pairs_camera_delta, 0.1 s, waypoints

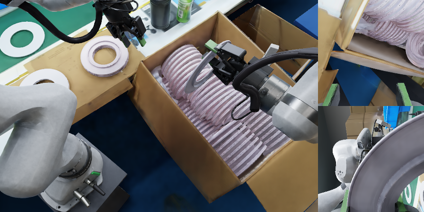R 136 -151 670, -73 -62 28, 0 41 91, 49. L -84 -221 873, 40 62 67, 81 10 -57, 70. Camera 863, 0 -42 -91

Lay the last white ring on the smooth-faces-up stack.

R: position x=+0 y=+0 z=-1 rotation rx=-0.3 ry=-0.2 rz=+0.4 grip=-40 | L: position x=+60 y=+15 z=-40 rotation rx=-9.4 ry=+17.8 rz=-3.4 grip=+1
